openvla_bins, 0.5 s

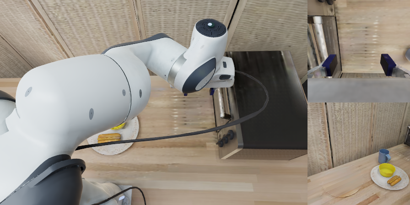R 160 -39 726, 10 44 89, -99 1 11, 80. Camera 919, -6 -44 -89

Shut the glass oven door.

done
